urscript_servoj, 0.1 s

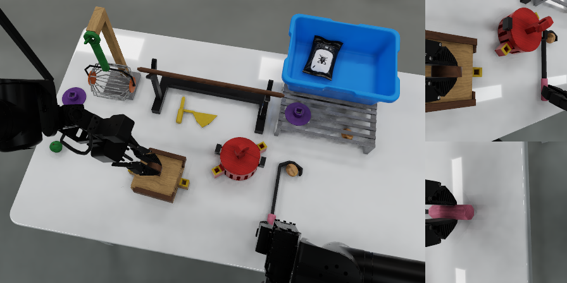R joints -49 -44 103 -118 70 6 74, 297 -95 25, 34 -1 -94, 4 100 0, 20. L joints -97 52 -151 -85 51 -23 -34, 381 212 98, -6 -65 -76, -100 9 0, 14. Camera 142 22 896, 39 7 -92, 18 -98 0
servoj([-0.8626, -0.7621, 1.7934, -2.0652, 1.2253, 0.1096, 1.2847]) # right
rq_move(204) # right
servoj([-1.6942, 0.9028, -2.6370, -1.4833, 0.8832, -0.3996, -0.5975]) # left
rq_move(218) # left

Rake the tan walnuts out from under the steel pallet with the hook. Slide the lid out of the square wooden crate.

servoj([-0.8707, -0.7672, 1.7898, -2.0856, 1.2189, 0.1069, 1.3001]) # right
rq_move(239) # right
servoj([-1.6902, 0.8992, -2.6378, -1.4812, 0.8845, -0.3936, -0.5935]) # left
rq_move(255) # left
